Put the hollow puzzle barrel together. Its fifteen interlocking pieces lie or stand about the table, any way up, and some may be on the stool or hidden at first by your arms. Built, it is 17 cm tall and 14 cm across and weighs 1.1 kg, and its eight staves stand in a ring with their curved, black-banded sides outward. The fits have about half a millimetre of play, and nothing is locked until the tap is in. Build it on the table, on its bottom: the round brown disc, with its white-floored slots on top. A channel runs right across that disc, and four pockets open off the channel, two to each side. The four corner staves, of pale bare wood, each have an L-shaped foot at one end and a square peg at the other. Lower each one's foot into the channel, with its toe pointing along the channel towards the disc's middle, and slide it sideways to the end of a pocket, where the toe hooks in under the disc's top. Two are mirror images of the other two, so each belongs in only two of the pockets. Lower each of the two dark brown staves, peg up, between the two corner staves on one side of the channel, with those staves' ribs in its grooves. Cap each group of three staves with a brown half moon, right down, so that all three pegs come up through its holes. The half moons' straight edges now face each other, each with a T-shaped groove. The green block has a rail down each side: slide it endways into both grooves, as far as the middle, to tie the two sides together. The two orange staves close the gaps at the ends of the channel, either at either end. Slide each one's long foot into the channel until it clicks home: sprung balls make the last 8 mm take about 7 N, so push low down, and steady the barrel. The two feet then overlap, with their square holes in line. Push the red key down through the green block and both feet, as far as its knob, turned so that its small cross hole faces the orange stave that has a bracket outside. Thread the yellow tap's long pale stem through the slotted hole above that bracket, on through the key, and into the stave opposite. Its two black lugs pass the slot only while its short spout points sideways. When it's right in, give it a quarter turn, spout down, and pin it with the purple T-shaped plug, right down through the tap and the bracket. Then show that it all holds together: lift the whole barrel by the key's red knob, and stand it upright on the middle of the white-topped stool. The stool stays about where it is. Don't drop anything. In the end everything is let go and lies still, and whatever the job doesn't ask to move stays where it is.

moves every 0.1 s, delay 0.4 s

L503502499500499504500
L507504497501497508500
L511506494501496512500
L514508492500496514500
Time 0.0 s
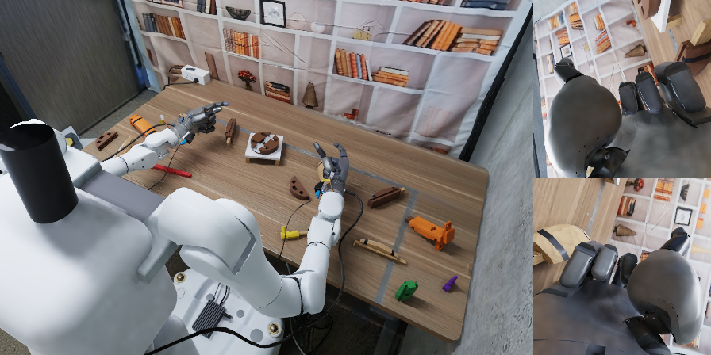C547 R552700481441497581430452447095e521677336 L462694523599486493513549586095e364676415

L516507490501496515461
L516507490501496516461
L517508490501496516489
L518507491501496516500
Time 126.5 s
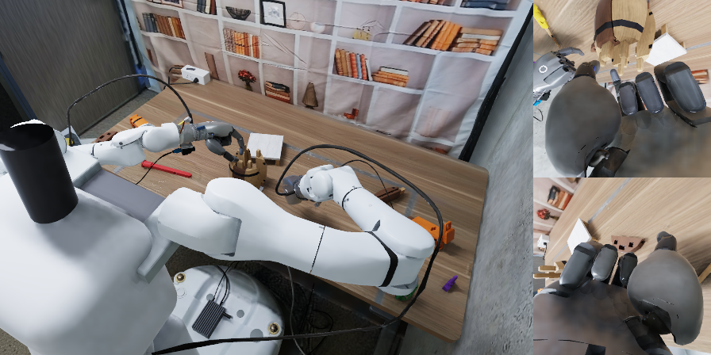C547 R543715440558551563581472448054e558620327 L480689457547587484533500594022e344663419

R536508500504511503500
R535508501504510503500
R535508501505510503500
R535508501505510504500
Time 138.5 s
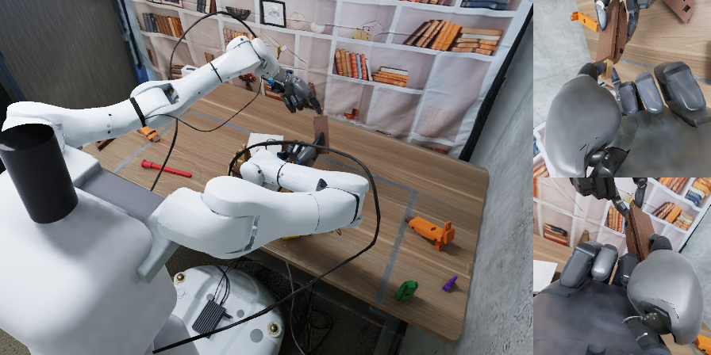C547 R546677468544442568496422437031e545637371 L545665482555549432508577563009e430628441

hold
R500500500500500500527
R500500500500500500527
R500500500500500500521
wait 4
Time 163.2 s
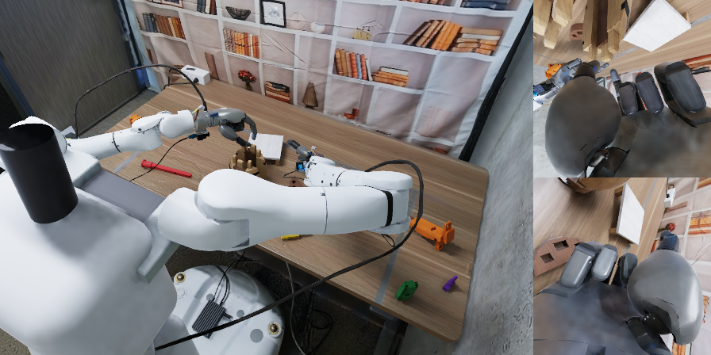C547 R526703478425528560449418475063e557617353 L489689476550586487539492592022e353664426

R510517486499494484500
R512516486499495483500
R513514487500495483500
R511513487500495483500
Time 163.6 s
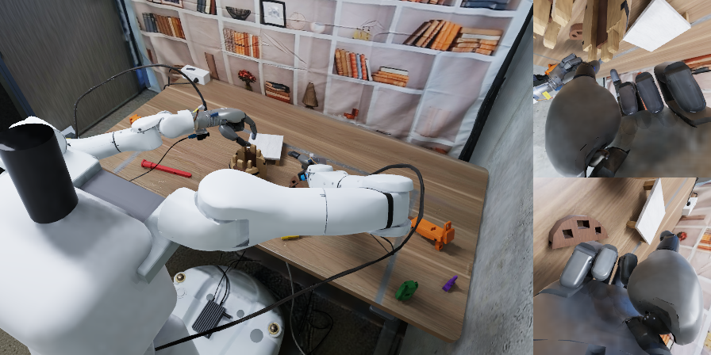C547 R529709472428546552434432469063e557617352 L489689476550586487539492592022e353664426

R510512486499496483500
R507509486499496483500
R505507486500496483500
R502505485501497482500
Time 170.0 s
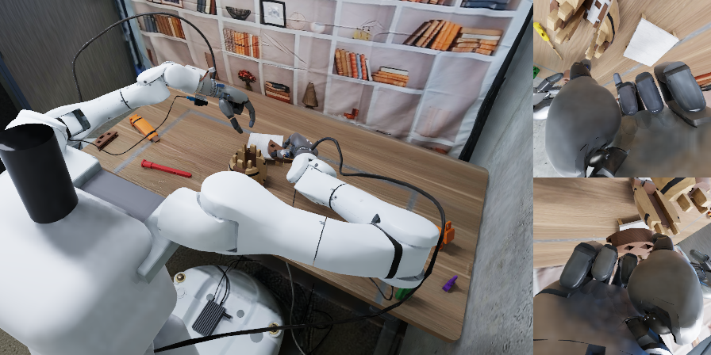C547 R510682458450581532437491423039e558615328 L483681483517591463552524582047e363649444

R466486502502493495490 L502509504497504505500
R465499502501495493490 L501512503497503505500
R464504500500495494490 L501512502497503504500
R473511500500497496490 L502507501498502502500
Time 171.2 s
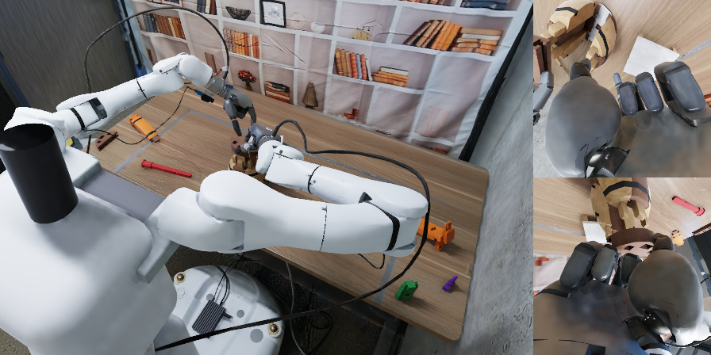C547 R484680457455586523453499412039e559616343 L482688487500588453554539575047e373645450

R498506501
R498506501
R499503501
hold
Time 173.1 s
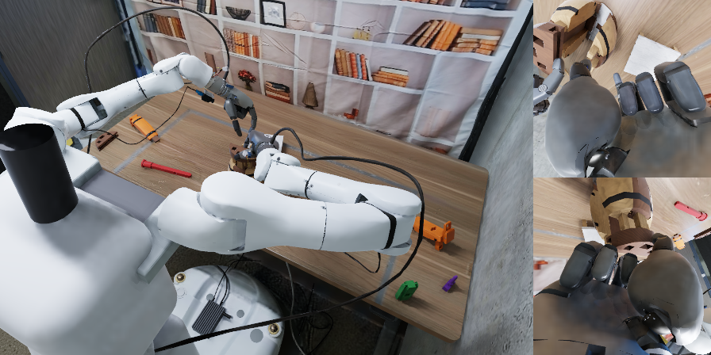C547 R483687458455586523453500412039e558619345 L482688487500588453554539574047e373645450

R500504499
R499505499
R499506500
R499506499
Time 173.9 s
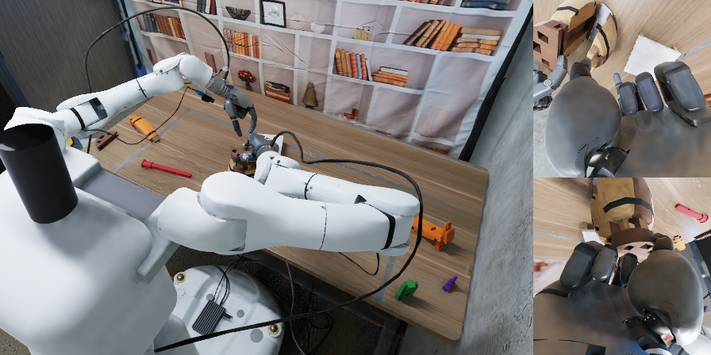C547 R483689457455586523453500412039e558620345 L482688487500588453554539574047e373645450

hold
R500504500
R500506500
R500507500
R500507500
R500507500
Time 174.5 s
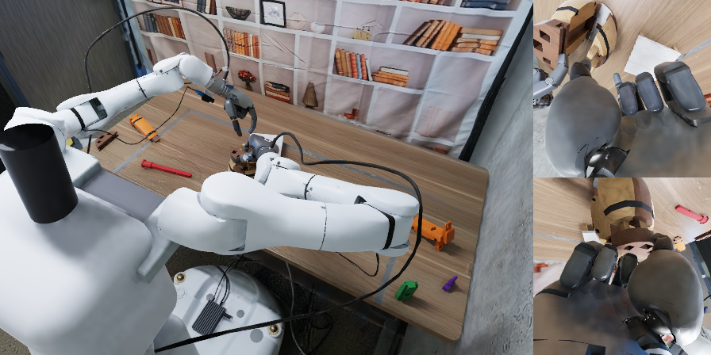C547 R483691457455586523453500412039e558621345 L482688487500588453554539574047e373645450

R500508499
R500508499
R500508500
R500505500
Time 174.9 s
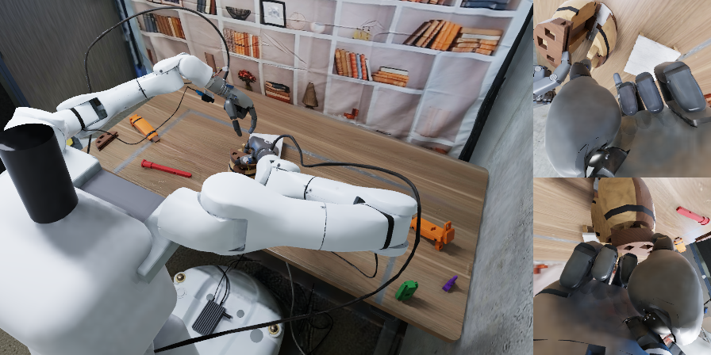C547 R483693457455586523453499412039e558622346 L482688487500588453554539574047e373645450

hold
hold
hold
R500500499498501501490
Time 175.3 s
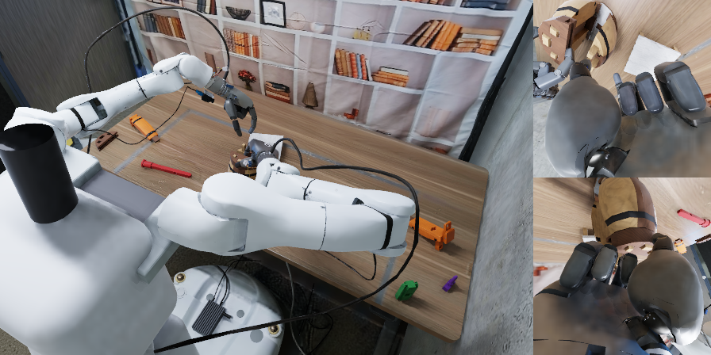C547 R483696458455586523453500412039e557623346 L482688487500588453554539574047e373645450

R499500498495501502490
R500500499496500501490
hold
hold
hold
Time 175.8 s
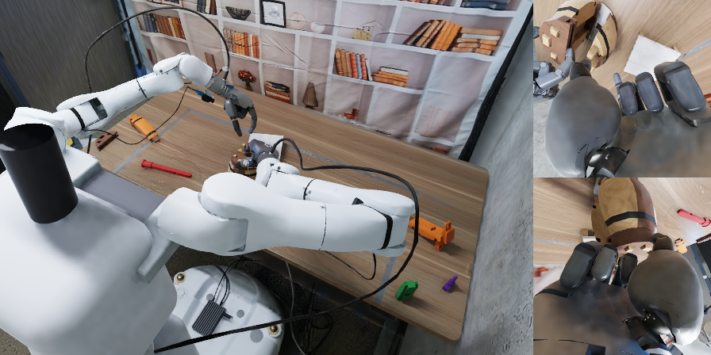C547 R483696457455586522452498412039e557623346 L482688487500588453554539574047e373645450

hold
R499500499502500500514
R499500499504500499512
R498500497503500499516
R498499497501500499509
hold
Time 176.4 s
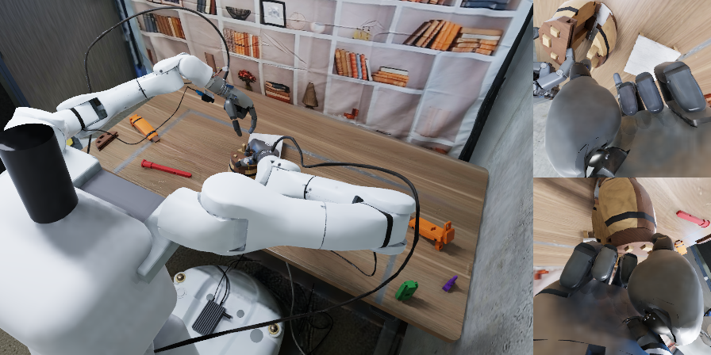C547 R483696457454587521452496412039e557622347 L482688487500588453554539574047e373645450

hold
R501498501
R501498501
R501499501
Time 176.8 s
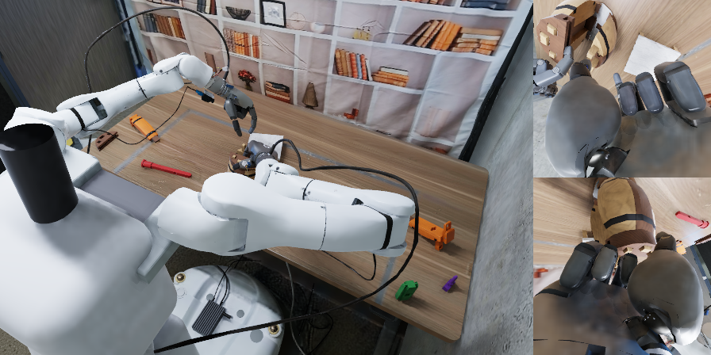C547 R482696456455587522453498412051e557623346 L482688487500588453554539574047e373645450

hold
hold
hold
R506493501 L488503503501496500517
R511486502 L475505506503491500517
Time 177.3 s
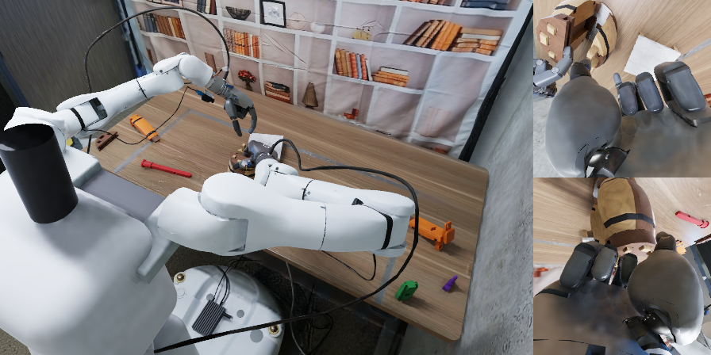C547 R482696456455587523453499412051e557623346 L482688487500588453554539574047e372645449

R511483503 L464508508503488500507
R508484504 L462509507503488499500
R506488502 L466509506503490499500
R503493502 L466509506503490500500
R500496501 L464509506503489500500
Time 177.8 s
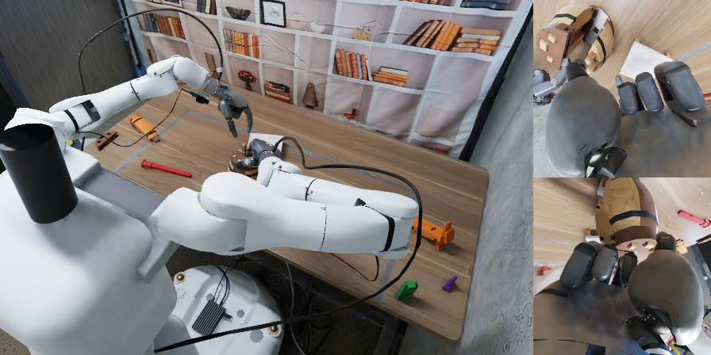C547 R486692457456587523452499412051e558621344 L474689488505590456547536581063e364645446

R499498500 L461510507503488500500
L475507503501493500500
L475507503501493500500
R498499501 L470506507503490499500
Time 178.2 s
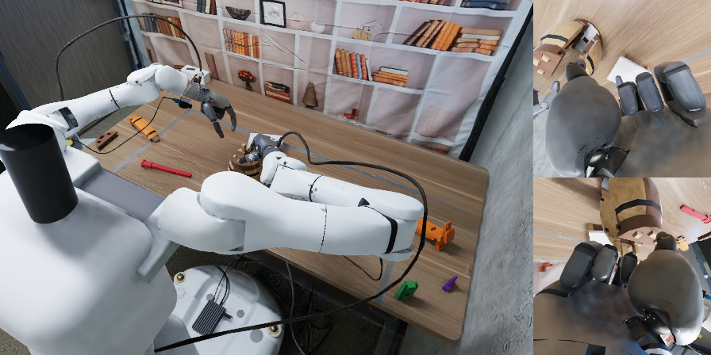C547 R488690457456587523452499412051e558619342 L461692491513592462535532588063e351646440

L461509509504487500500
L475508503502493500500
L475509502501493501500
L469507506502490500500
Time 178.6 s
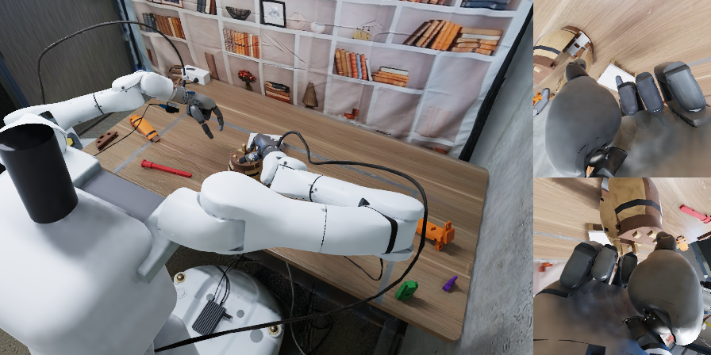C547 R488690457456587523452499412051e558619342 L450694494519593467524528593063e342644434

L461509508503488500500
L475508503502493500500e488504482
L474509502502493501500e490509480
L470508504502490499500
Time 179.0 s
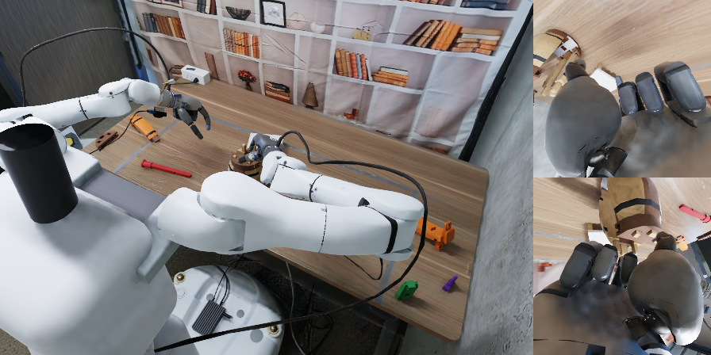C547 R487689457456587523452499412051e558619342 L441696495523593472514526596063e335641428

L462510506502488499500
Re501495502 L475509502501492500500
Re501494502 L475509502501492500500e493511481
L470507505502490499500e493514475
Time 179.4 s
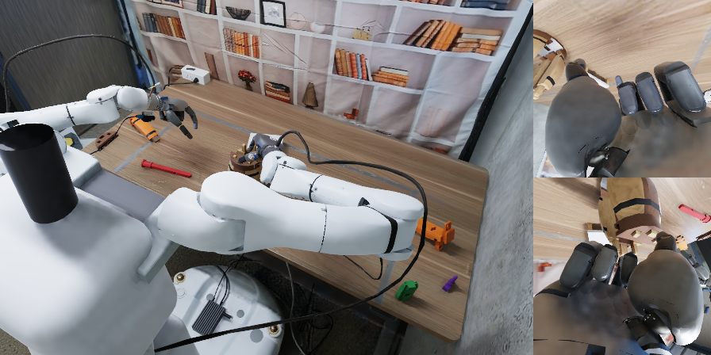C547 R487689457455587523453499412051e558619342 L429698498528594480500520598063e328641420

L463510506502488499500
L476507503501493500500
L476507502501492499500
L469506506503489499500
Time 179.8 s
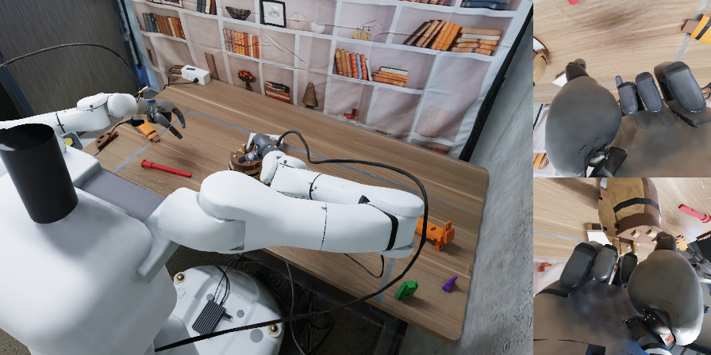C547 R487689457455587523453499412051e559618343 L418700500531594487488518598063e325642412

L462510507503488499500
L477507503501493500500
L476507503501492500500
L469505507503490499500
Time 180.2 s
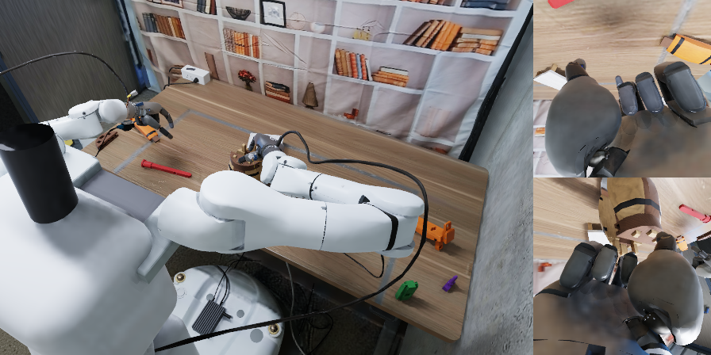C547 R487689457456587523452499412051e559618343 L407703502533594494476514596063e322645404

L463508507503488499500
L475507504501492499500
L476506504501492499500
L469506508503490499500
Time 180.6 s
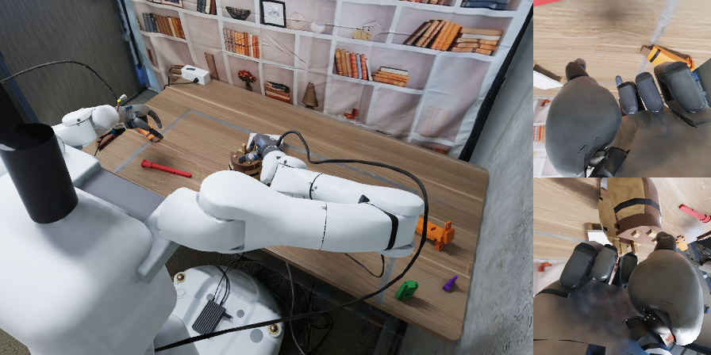C547 R487689457456587523453499412051e559618343 L397705504534594502465511593063e321648398

L462508508503487499500
Re500494502 L475506504502492500500
Re500494502 L476505505502492500500
L469506507503490499500
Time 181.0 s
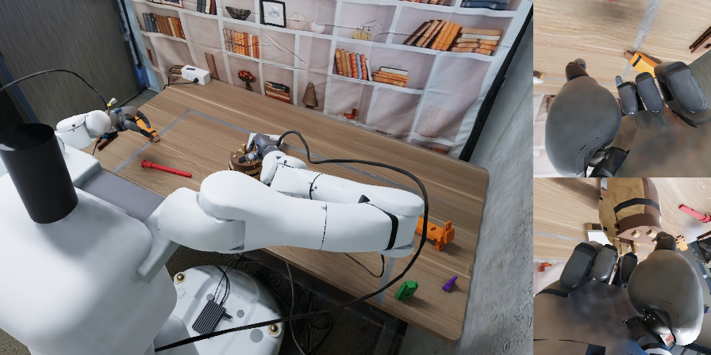C547 R487689457455587523453499412051e559617343 L386707507535593509454509588063e321651392

L461508508503487499500
L475506505502492500500
L476505505502492499500
L469505507503490499500
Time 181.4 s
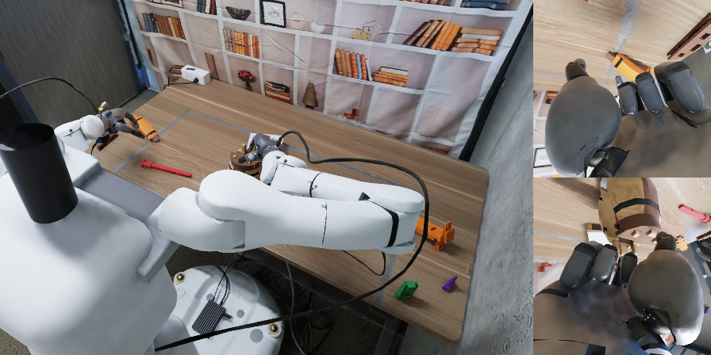C547 R487689457455587523453499412051e559617344 L375710509534592517443506582063e322654387

L462507508503488499500
L476504506502492500500
L476504506502492499500
L470504509503490499500
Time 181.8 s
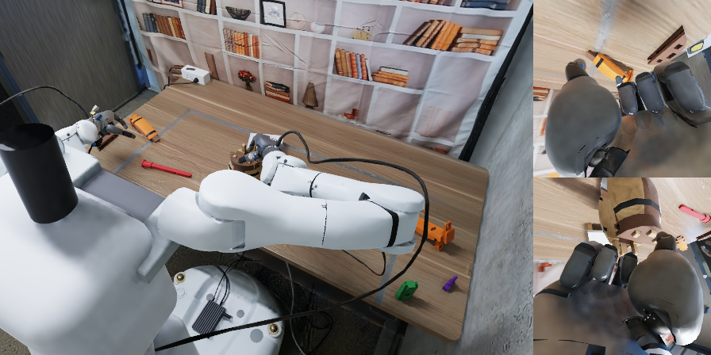C547 R487689457456587523453499412051e559617344 L366712510533592523434505575063e324657383

L462507509503488499500
L477503506502492499500
L477504506502492499500
L473504507503491499500
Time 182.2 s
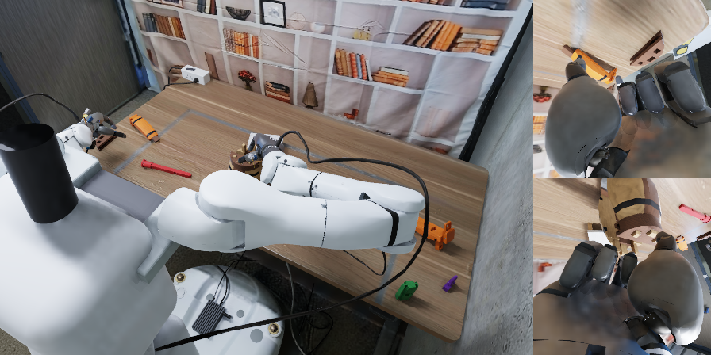C547 R487689457456587523453499412051e559616344 L353715513530590531424503565063e326661381

Re500494502 L470506506503490499500
Re500494503 L477503506503492499500
L482502506502494499500
L485501505501495499500
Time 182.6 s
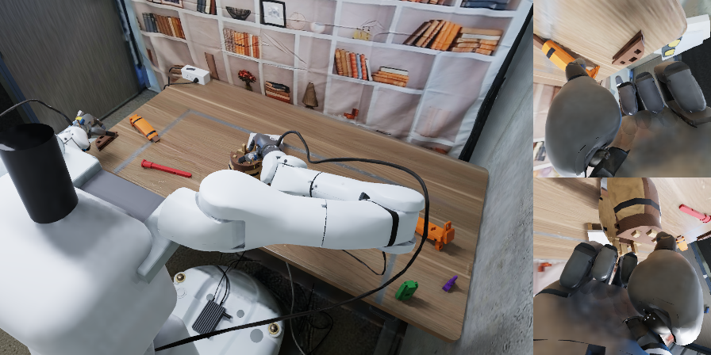C547 R487689457455587523453499412051e559616344 L343717515526589537417501555063e329664380

L487501504501496499500
L489501503501496500500
L490501502501496500500
L491501502501497500500
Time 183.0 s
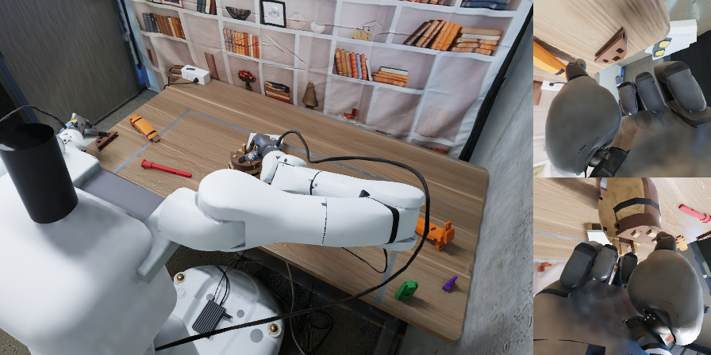C547 R487689457455587523453499412051e559615344 L335718517524588542412501548063e332667380

L491502502501497500500
L491501503501497500500
L494500502
L497499502
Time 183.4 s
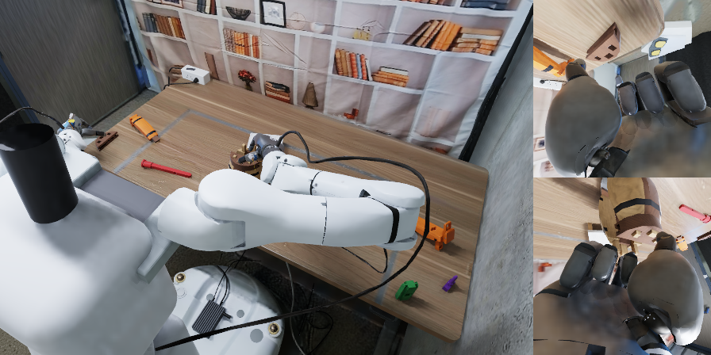C547 R487689457456587523452499412051e559615345 L332719517522587544410501544063e333668381

L498499501
L498499501
L498499501
L498499501
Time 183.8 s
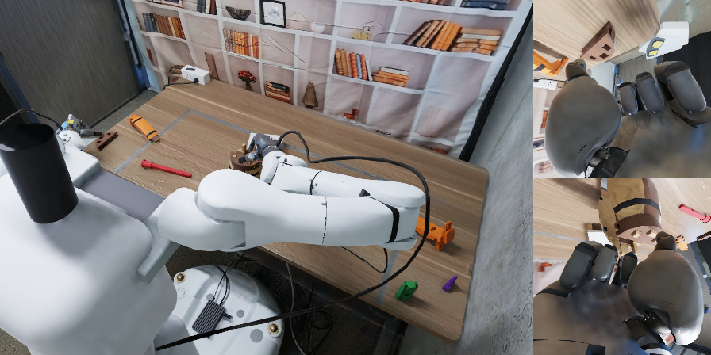C547 R487689457455587523453499412051e559615345 L330720518521587545409500542063e334668381

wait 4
L502508505
L504517509
L505514506
L505513506
L504513508
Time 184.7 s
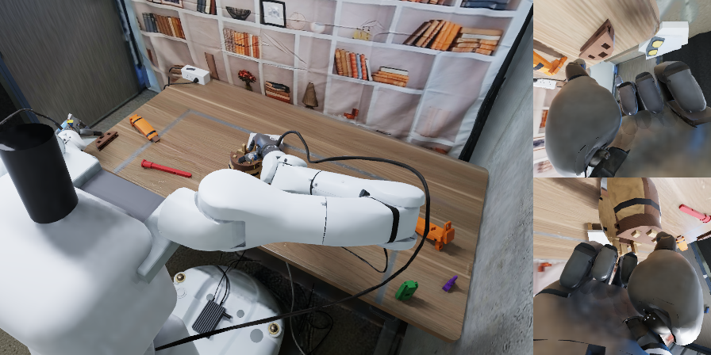C547 R487689457455587523453499412051e559615345 L329720519521587546409500542063e334669382

L505513506
L504511505
L504509505
L503508504
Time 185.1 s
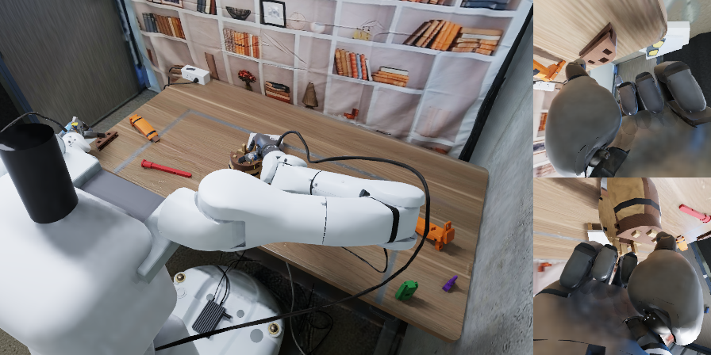C547 R487689457455587523453499412051e559615345 L330726522521587545409500542063e337670385

L503507503
L503507503
L503507503
L503507503
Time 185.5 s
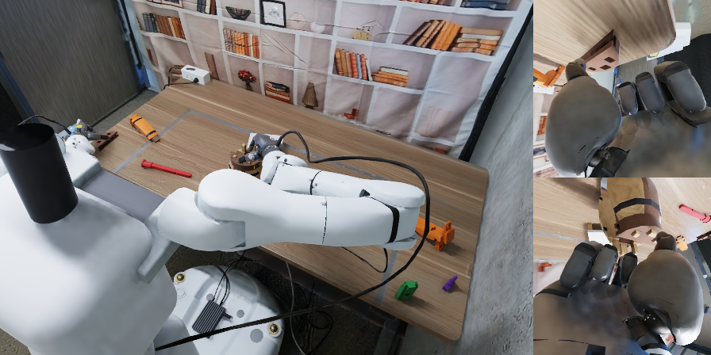C547 R487689457455587523453499412051e559615345 L331729524521587545409500542063e338672387

L503504502501500500460
L502502500501500500460
L501501499500500500462
L501501499499501500463
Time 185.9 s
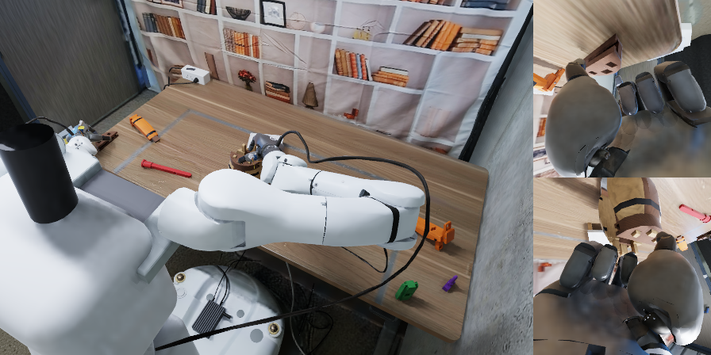C547 R487689457455587523453499412051e559615345 L332731525521587545409500542063e340672389

L501501500499501500463
hold
hold
hold
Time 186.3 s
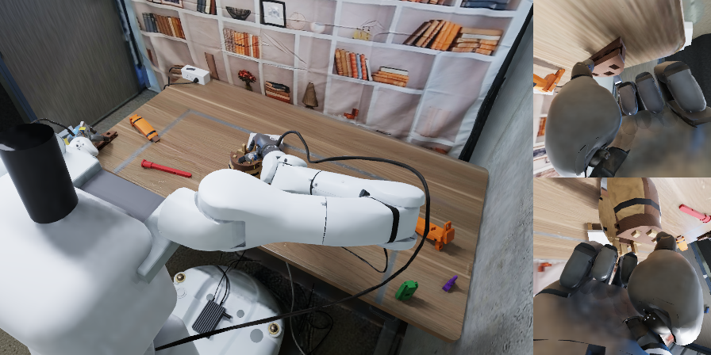C547 R487689457455587523453499412051e559615345 L332732525521586546409500542040e340673389

hold
R504490499 L500487499
R508480498 L500474499
R511470504499499499500 L514468499502504499490
R511466510498498498500 L529469498502507497490
R512466516498498497500 L536480495501509497490
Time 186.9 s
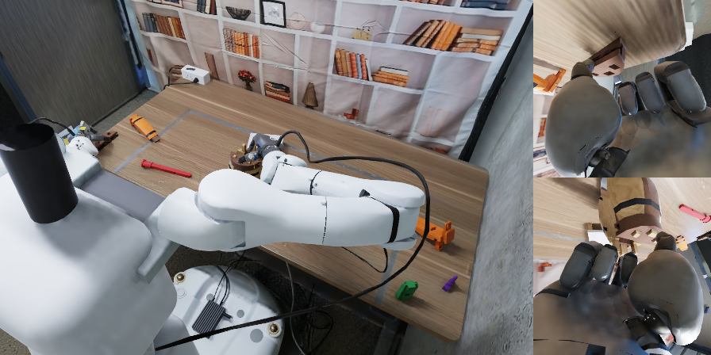C547 R488689457455587522453498412051e559614344 L333731525521587545409501542040e339672388

R513471517498498497500 L535486495502509498490
R513475518498498497500 L535490495501509497490
R514478519497498497500 L536492495501509497490
R515480521496498498500 L536490496501508498490
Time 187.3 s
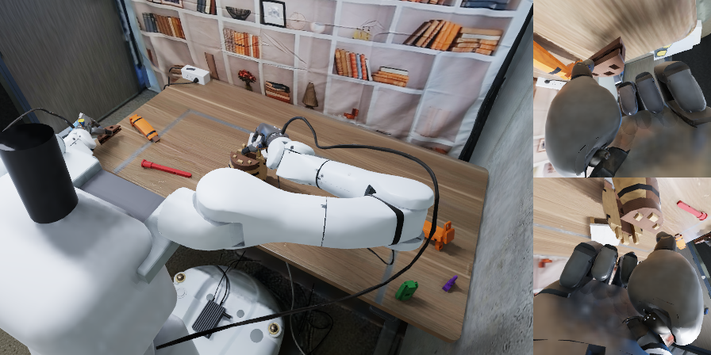C547 R491678459456588518455496411051e559608342 L342720524528585544413503549040e336670386

R516481522495498498500 L536490495501508498490
R519488522494499498500 L536489496501509498490
R522495523493500499500 L536489495501509498490
R523499523492500500500 L536488495501508498490
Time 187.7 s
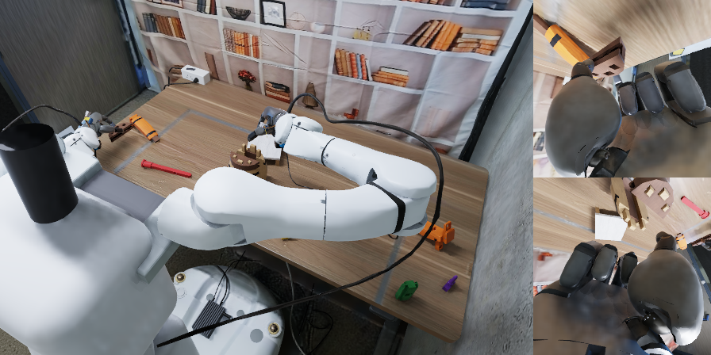C547 R496670466459590511458492410051e559603346 L356717522536584542420505559040e335669384

R522507518492500501500 L537488495501508498490
R521513513493501502500 L537489496501509498490
R520519510492502503500 L537488496501509498490
R516524506492502503500 L536487496502509498490
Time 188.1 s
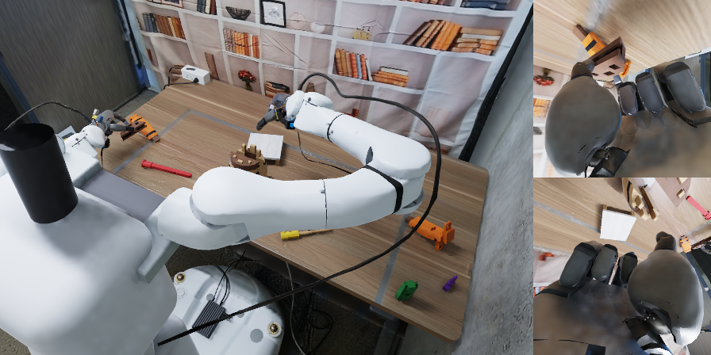C547 R503668474460591500459482410051e558599354 L370713520543582538427507568040e334668384

R513526503493501503500 L537486495502509498490
R512528501493501504500 L537487494501508499490
R511529499494501503500 L537486494501508499490
R509530498495501503500 L536486494502509499490
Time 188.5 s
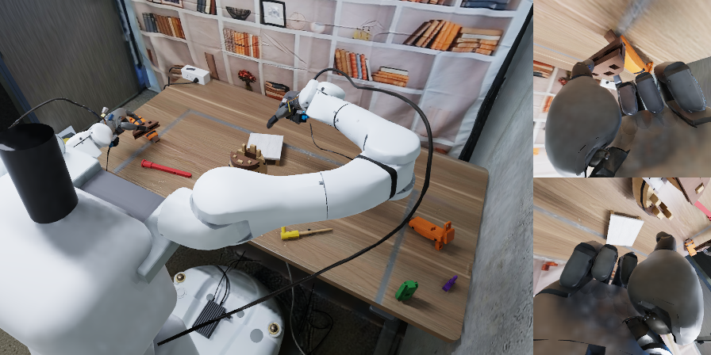C547 R511674479457590492459472413051e556600360 L384709518549580533436508577040e334668386

R506530497495501503500 L535486494502509499490
R505528497496501502500 L536487493501509499490
R504525497497501502500e498517503 L537486493501509499490
R504524497497501502500e498517503 L536485492502509499490
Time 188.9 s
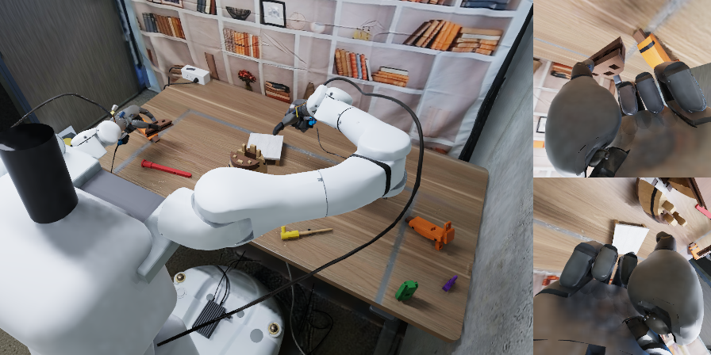C547 R515683479453587486460464416051e554604364 L398705516554579528445508583040e333667388

R502515497 L536485491502509499490
R500506498 L536486490501509499490
L536485490501509499490
L535485489502509500490
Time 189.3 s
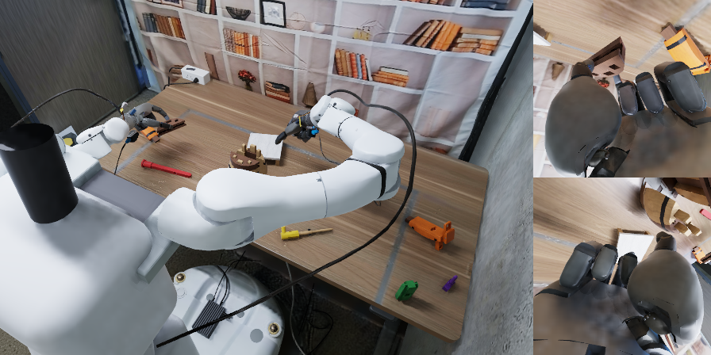C547 R517693479450585483459459418051e554609366 L412701512558579522456508590040e334666392

L534486487502509500490
L534486486502509500490
L534486485502510500490
L534486484502510500490
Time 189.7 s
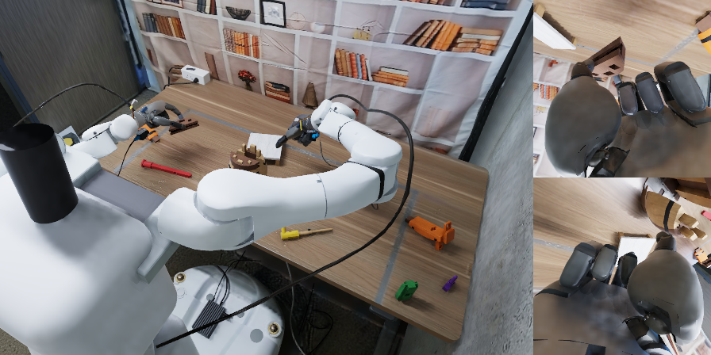C547 R517694478449584482459458419051e554610367 L426697508561578515468507594040e334666396

L533487484502510500490
L533487483501510500490e502494517
L532487482501510501490e502494518
L531487482502510501490
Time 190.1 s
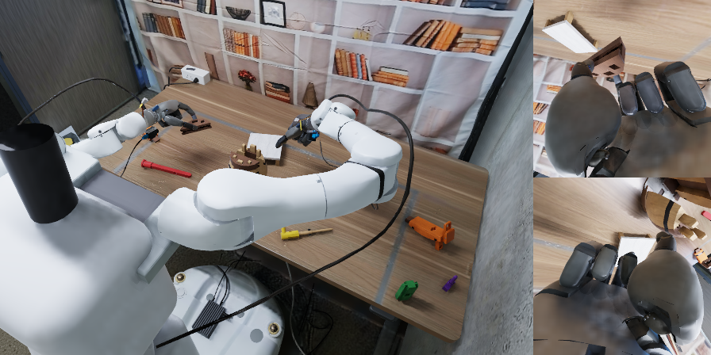C547 R517695478449584482459458419051e554611367 L439693502562578508480506598040e335665401

L531488482502510501490
L532488481502511501490
L532487481502511501490
L532488481502511502490
